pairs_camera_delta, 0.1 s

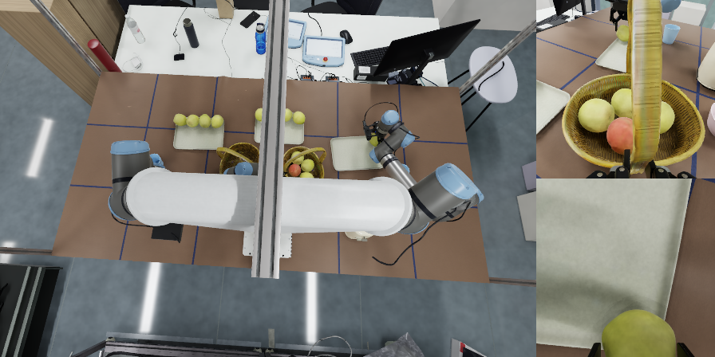R 651 -239 1681, 16 21 96, -21 -95 24, 87. L 89 -40 1535, 68 1 73, 35 87 -34, 22. Camera 1587, 0 -29 -96

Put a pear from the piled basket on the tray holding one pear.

R: position x=-15 y=+0 z=-64 rotation rx=+0.0 ry=+0.1 rz=+0.0 grip=+1 | L: position x=+0 y=+0 z=+0 grip=-22
